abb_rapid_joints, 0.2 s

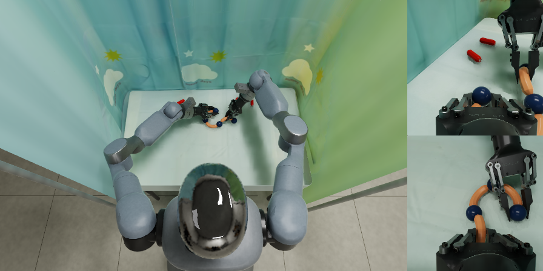R joints 14 74 -58 28 27 7 -84, 584 -92 36, -25 48 -84, 96 26 -14, 18. L joints 2 -63 50 -57 -48 10 33, 645 -38 15, 33 -75 -57, -92 -40 0, 34. Camera -33 7 1215, 40 2 -92, 1 -100 -2
T_ROB_R: MoveAbsJ [14.0,73.6,-58.4,28.3,27.0,7.2,-83.8], vmax, fine, tool0;
T_ROB_R: g_MoveTo 18.5;
T_ROB_L: MoveAbsJ [1.9,-63.4,49.6,-57.4,-48.2,9.9,32.7], vmax, fine, tool0;
T_ROB_L: g_MoveTo 33.6;

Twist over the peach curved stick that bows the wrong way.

T_ROB_R: MoveAbsJ [14.1,70.0,-58.4,34.7,26.7,5.7,-80.8], vmax, fine, tool0;
T_ROB_R: g_MoveTo 0.0;
T_ROB_L: g_MoveTo 0.0;
